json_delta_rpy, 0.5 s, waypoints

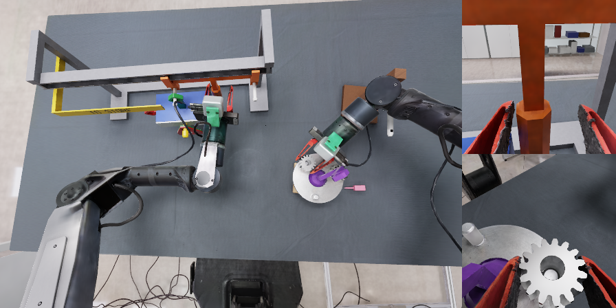R 365 -174 129, -60 61 -52, 72 70 -1, 42. L 548 52 196, 99 -13 -6, -13 -99 -3, 51. Camera 304 -8 717, 15 7 -99, -2 -100 -7

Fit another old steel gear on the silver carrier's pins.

{"right": {"position": {"x": 0.0, "y": 0.5, "z": -6.3}, "rotation": {"roll": 0.0, "pitch": -0.1, "yaw": 0.1}, "grip": 0.26}, "left": {"position": {"x": 0.0, "y": -0.2, "z": 0.0}}}
